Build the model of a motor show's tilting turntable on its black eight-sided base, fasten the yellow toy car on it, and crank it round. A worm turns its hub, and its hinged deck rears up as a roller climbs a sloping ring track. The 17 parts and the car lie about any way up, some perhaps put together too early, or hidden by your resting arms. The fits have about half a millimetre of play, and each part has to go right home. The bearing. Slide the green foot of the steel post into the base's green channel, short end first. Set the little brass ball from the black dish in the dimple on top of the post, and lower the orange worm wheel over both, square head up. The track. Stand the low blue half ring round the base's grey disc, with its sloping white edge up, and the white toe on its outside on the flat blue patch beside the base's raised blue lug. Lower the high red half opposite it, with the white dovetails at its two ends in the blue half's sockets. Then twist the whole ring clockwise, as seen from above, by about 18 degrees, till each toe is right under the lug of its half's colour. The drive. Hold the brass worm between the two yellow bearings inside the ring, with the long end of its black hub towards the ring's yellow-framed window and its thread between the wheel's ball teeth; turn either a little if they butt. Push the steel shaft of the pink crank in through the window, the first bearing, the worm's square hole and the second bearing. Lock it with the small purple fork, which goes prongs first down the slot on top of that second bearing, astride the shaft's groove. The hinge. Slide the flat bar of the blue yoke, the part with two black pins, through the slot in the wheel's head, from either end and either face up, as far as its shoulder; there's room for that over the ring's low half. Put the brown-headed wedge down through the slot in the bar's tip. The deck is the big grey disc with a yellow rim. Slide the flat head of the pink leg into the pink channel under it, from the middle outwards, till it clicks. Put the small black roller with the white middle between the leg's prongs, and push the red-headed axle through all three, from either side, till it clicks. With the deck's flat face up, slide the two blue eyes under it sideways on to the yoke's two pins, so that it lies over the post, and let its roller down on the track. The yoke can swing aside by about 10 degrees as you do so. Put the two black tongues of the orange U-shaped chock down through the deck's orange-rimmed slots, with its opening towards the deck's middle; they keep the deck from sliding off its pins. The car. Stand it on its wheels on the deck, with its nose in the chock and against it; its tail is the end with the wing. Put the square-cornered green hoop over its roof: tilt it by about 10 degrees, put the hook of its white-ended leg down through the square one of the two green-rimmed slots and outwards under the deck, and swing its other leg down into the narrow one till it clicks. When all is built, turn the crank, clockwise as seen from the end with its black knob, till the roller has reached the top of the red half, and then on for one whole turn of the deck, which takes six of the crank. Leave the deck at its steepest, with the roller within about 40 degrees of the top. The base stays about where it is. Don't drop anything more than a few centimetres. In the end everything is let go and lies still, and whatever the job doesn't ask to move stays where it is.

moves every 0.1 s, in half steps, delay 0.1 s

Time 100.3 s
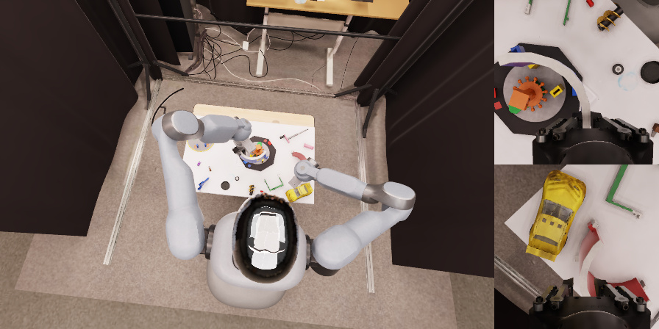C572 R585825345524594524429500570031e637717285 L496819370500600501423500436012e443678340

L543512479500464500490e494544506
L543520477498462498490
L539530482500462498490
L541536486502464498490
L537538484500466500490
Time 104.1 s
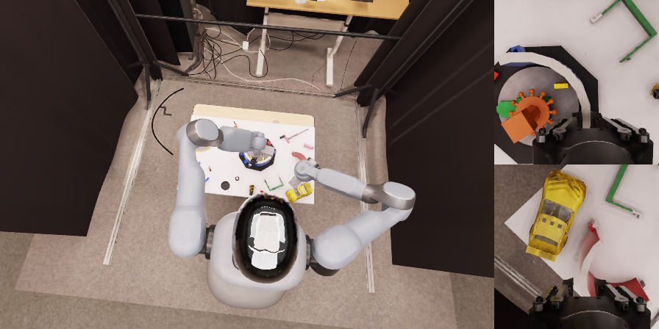C572 R585825345524594524429500570031e637717285 L515839365501600500473501404012e457697343

L498510498
L498510500
L498510500
L500510502
L500506502e508496500
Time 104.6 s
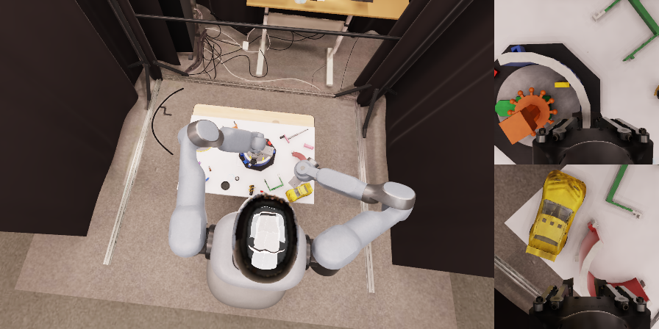C572 R585825345524594524429500570031e637717285 L514841365501600500474501403012e457699343

Le508494500
L500500500
hold
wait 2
L500500500500500500514
L500500500500500500510
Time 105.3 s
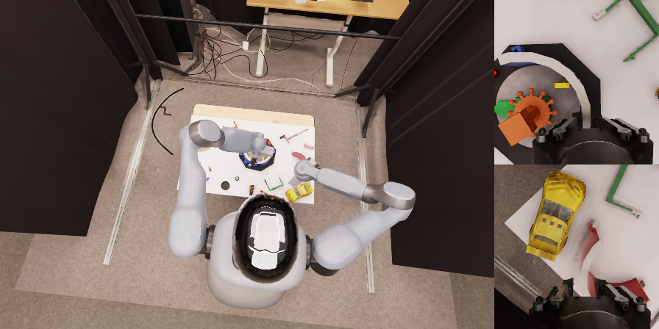C572 R585825345524594524429500570031e637717285 L515842365501600500474500403012e458699343

L500500500500500500508
hold
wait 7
R504516506
R509528510
R510530507500502498500
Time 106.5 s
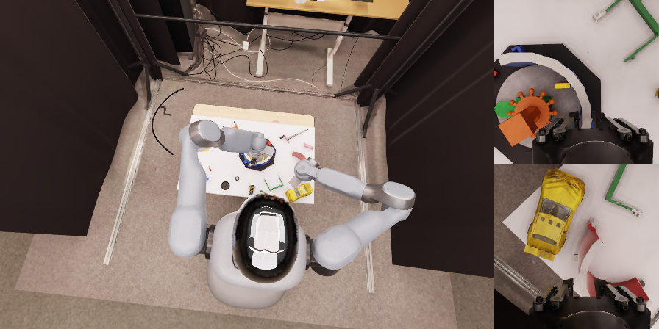C572 R585827346524594525429500570031e637717285 L515842365501600500474501403021e458699343

R508526506
R504522506
R504518504
R504516502
R502514502
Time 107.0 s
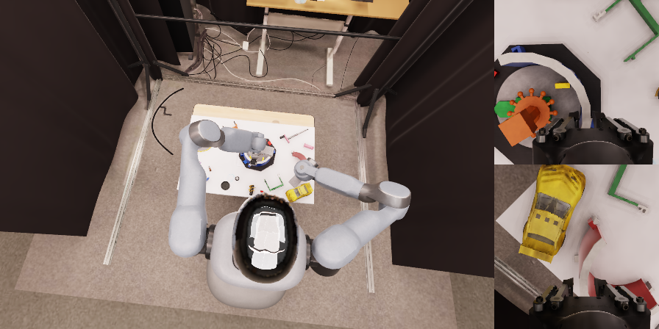C572 R587832348525594525430500571031e635719286 L515842365501600500474501403021e458699343

R502514500
R500514502
R502514500
R502508500
R500504500
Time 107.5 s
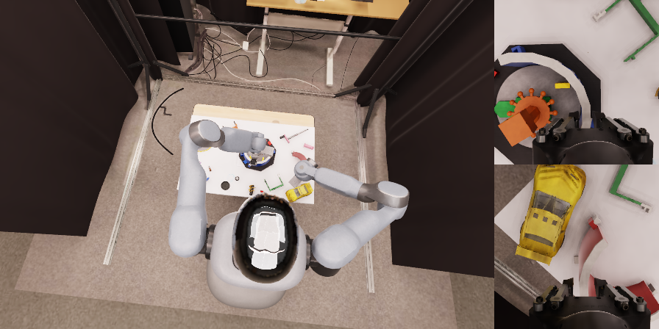C572 R588835348525594525430500571031e635720287 L515842365501600500474501403021e458699343

R498502500498500500470
R498502500498500500470
R498500500500500500480
R500500500500500500488
R500500500500500500488
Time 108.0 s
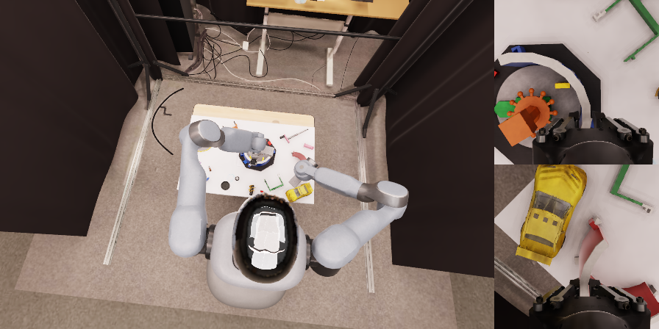C572 R588835348525594524430501571014e634721287 L515842365501600500474501403021e458698343

R498500500500500502488
hold
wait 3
R500478500 L500476500
R500454500 L500450500
R501436512502498500490 L482438507500496492500
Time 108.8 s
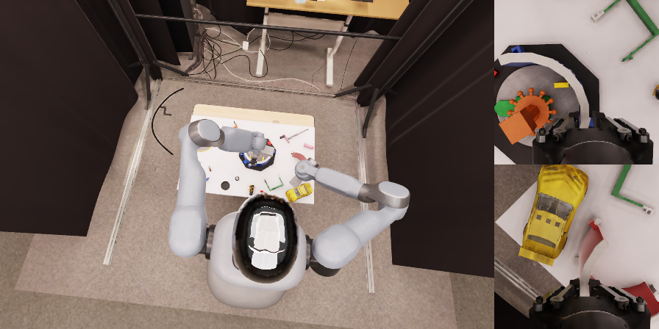C572 R588833347525594523430501571014e635719286 L514839365500600500474500403021e456697343

R497432520502496500490 L466440506499490486500
R498442540502486500490 L444456507499486484500
R502452562502476500490 L448466503499486480500
R506458572504476500490 L444476503499486480500
R508458574504476500490 L440476505501484478500e408476469
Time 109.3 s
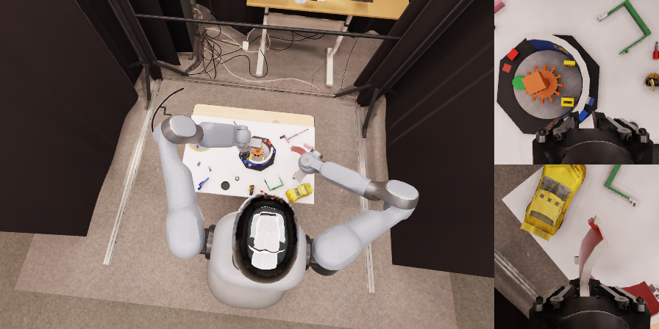C572 R587821355521594526421501562014e637713286 L504827367514599500484503401021e437687340

R506460574502474500490 L440474505501484478500e408478463
R506464568502478500490 L442476505499486482500
R500470564502478500490 L444476507499486480500
R496474562502474498490 L440472507499484478500
R495476558504476498490e493500512 L438478510499484482500
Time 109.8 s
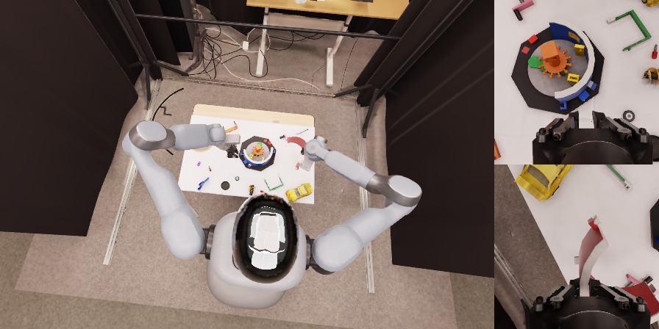C572 R587814369514594530409500542014e636709289 L490821369532595503498504400021e415684330

R493484554504476500490e491504513 L444476507501486480500e421512443
R487492553502474500490 L440472509501484478500e418516435
R487494545500478500490 L440478509499484480500
R487490549502478500490 L446478509499484480500
R485494551502474498490 L439476512499484480500
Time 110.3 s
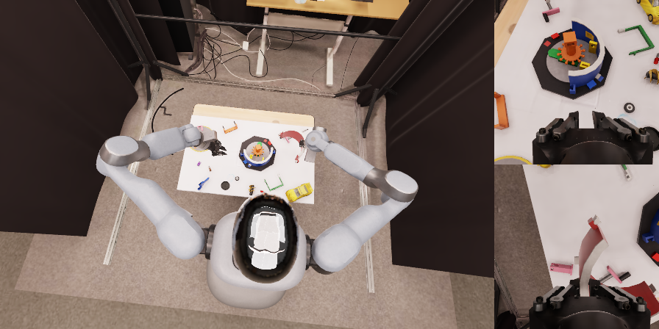C572 R584811381507594533402500521014e634709293 L475814371549587508512502401021e396686316

R485494547502476498490 L439478512499484482500
R481494549502474500490 L467488510502490492500e472514466
R475494556502468500490 L490496505e487512485
R465494558502464500490
R461494554502464498490e463470548
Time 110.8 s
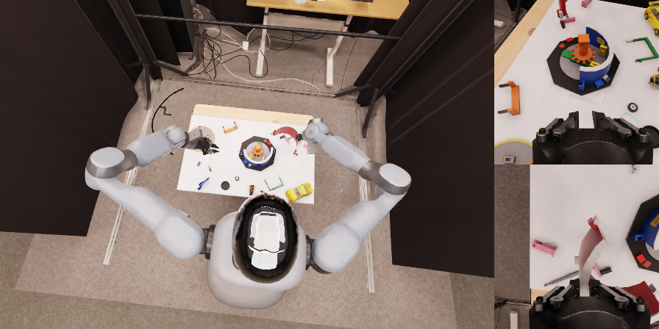C572 R577811392497594534400499493014e629708300 L467811373556582513521501402021e388688307

R459494548502464498490e459460550 L498504498
R457492547502464498490
R455492545502464498490
R450496541502464498490
R442498537502464500490e441464550
